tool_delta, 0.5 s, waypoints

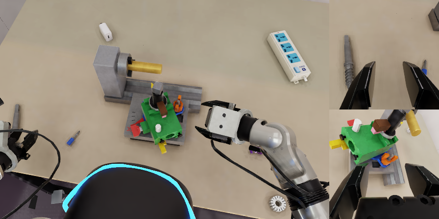R 86 549 267, -70 51 49, 26 -46 85, 50. L -346 633 263, 13 54 83, 99 -8 -11, 38. Camera 710, 0 89 46, 100 0 0

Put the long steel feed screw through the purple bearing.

R426491454543462448501 L454433489533496483499
